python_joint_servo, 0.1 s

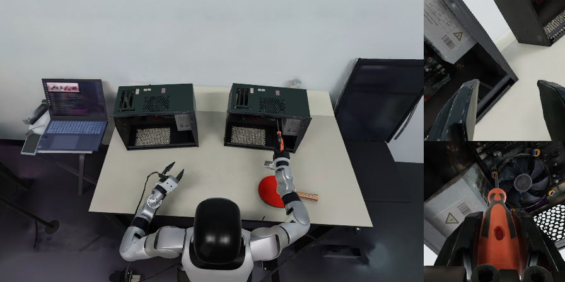R joints -45 -54 41 25 -78 18 3, 459 -257 161, 100 -2 -2, 3 84 54, 22. L joints -1 52 -10 -3 -14 -21 -6, 327 176 124, 88 -47 0, -39 -73 -57, 44. Camera -165 13 1047, 57 2 -82, 6 -100 1
right.servo_j([-0.782, -0.937, 0.724, 0.434, -1.361, 0.315, 0.047])
right.gripper.move(0.022)
left.servo_j([-0.018, 0.916, -0.171, -0.058, -0.250, -0.372, -0.113])
left.gripper.move(0.044)

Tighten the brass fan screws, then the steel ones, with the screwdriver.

right.servo_j([-0.788, -0.928, 0.723, 0.448, -1.358, 0.318, 0.047])
right.gripper.move(0.000)
left.gripper.move(0.045)
